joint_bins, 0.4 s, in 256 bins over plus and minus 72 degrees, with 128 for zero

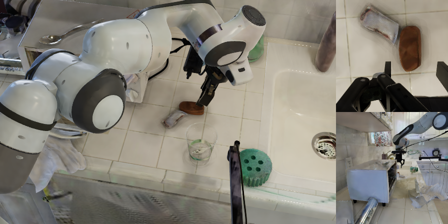R joints -19 51 -14 -68 27 106 47, 652 -286 81, -3 32 -95, 100 4 -2, 63. Camera -229 -458 1151, 58 18 -79, 30 -95 0

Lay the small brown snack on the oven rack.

129 132 129 125 130 135 127 181
